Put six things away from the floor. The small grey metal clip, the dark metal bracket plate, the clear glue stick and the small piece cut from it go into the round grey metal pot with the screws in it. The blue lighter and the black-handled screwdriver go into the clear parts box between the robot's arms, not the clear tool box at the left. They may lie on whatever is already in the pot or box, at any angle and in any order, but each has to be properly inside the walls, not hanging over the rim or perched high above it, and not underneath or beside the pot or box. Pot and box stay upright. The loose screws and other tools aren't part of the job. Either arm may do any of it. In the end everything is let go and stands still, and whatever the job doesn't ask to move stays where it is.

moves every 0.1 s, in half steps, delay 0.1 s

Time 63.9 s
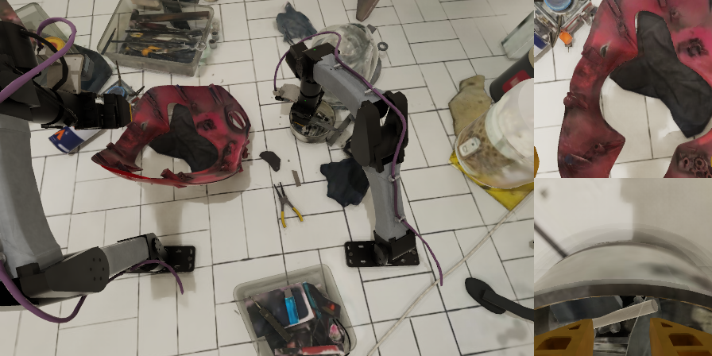C571 R527691365496600496547506588027 L414620327497588548600501505093

R500464500
R500428500
R491390488500504500500
R485368469500510500500
R468392427496520500509
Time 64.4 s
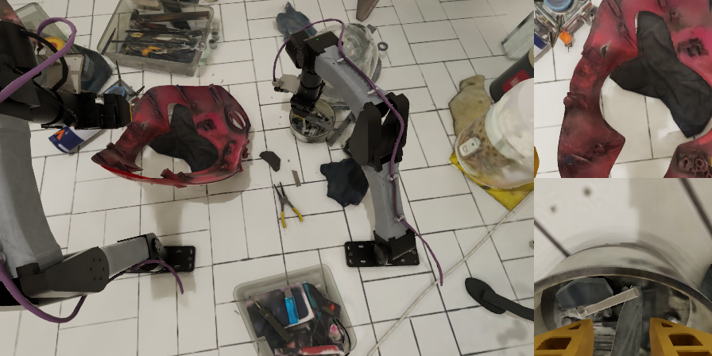C571 R526681368494600500547503588027 L414620327497588548600501505093

R449420395491530500509
R416444359492542502515
R396440347502554508511
R396450363511558513513
R399466395520560518508
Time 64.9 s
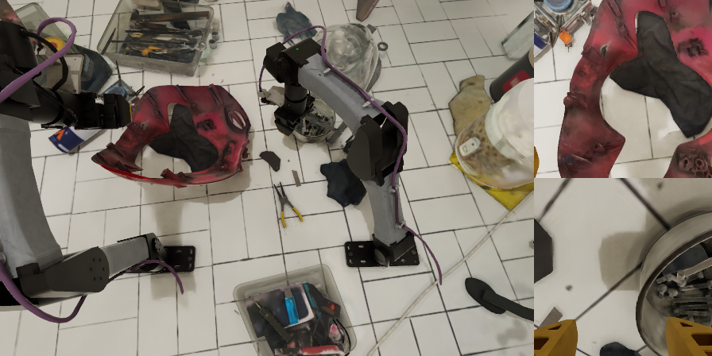C571 R514675346498600493561507579047 L414620327497588548600501505093

R420510434520558521509
R437548460516554520506
R458562490514542520500
R463556509516530520500
R463518521519520520500
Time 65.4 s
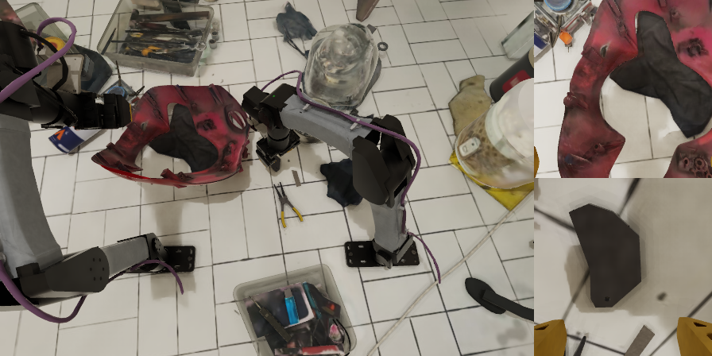C571 R505687332497600497579505561058 L414620327497588548600501505093

R466490520517512519500
R468472516514508517500
R475472507509506512500
R481472501508504509500
R484472500507504508500
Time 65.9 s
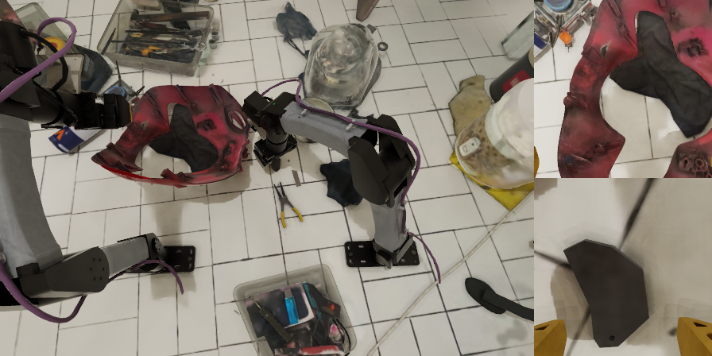C571 R502691335492600502582506557058 L414620327497588548600501505093

R485472498507502508500
R485472498507502508500
R485472498505502507500
R485470498505502507500
R485470498505502507500
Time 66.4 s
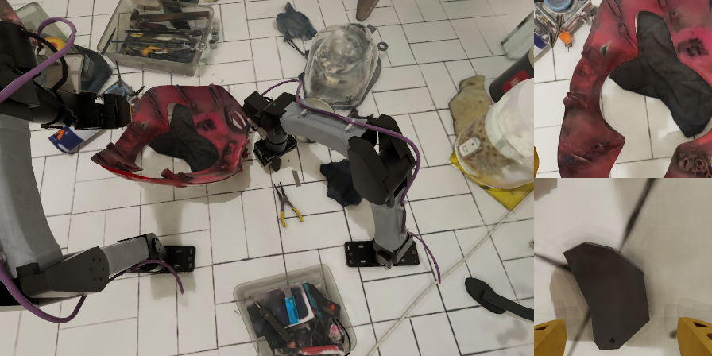C571 R502691335491600502582506556058 L414620327497588548600501505093

R485470498505502507500
R485470498505502507500
R487470499505502507500
R488470500505502507500
R491474504506502506500
R494478503506502506500
R494480503504500505500
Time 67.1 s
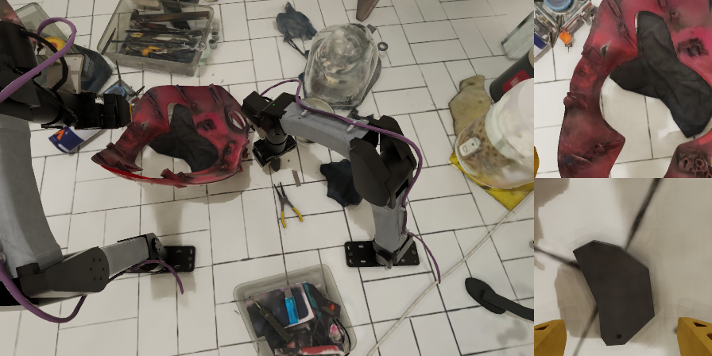C571 R501690334491600503583506556058 L414620327497588548600501505093

R494482503504500505500
R494482503504500505500
R494482503504500505500
R494482503504500505500
R494482503504500505500
R494484503
R496490503
R496496503
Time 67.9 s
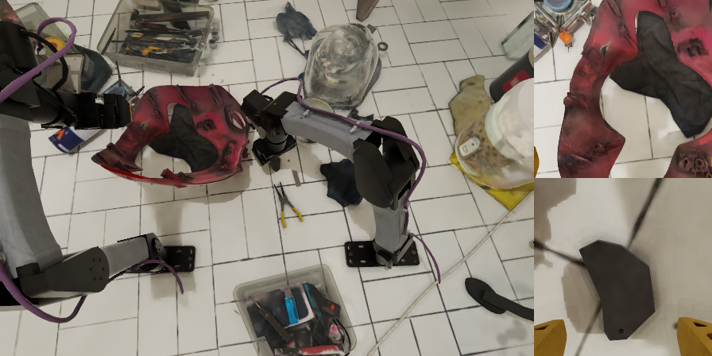C571 R501688335489599505583507556058 L414620327497588548600501505093

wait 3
R503516499497500496500
R509534496494500494500
R511548492492498491500
R516560488488498489500
R520568486487498486500
R520574484484498484500
R520574486486500485500
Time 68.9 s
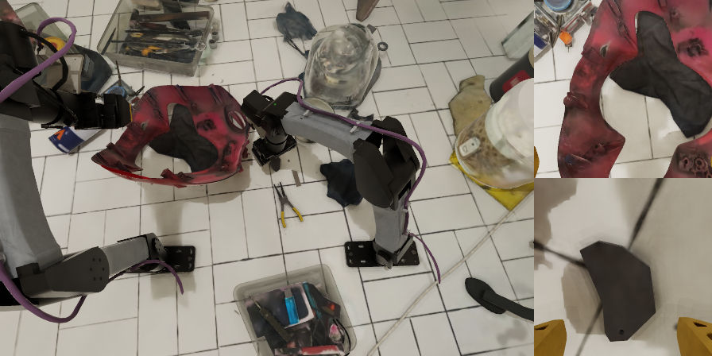C571 R501689334489599504583506555058 L414620327497588548600501505093

R519568487487500486500
R515558490490498490500
R515552490490498490500
R516550488490498490500
R519550487490500490500
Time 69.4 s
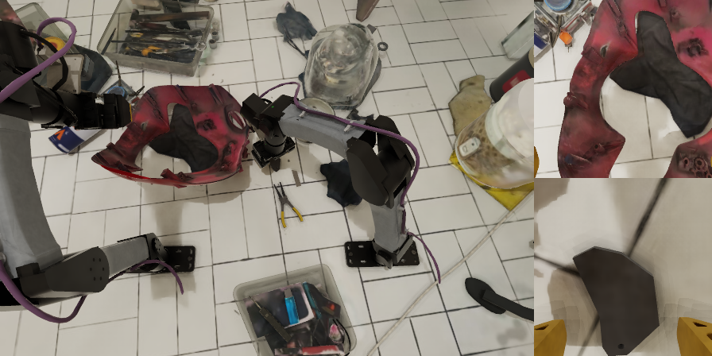C571 R501692334490599503583506555058 L414620327497588548600501505093

R519550487490500490500
R519548487490498490500
R516546488490498490500
R516546488490498490500
R516546488490500490500
R518546489490500490500
R518546489490498490500
R518546489490498490500
R516546488490498490500
R516546488490500490500
R518546489490500490500
R516546488490498490500
R500500500500500500500
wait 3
R512516495494500494500
R524530490490500490500
R527546488487500486500
R530562483483500481500
R529562482484500484500
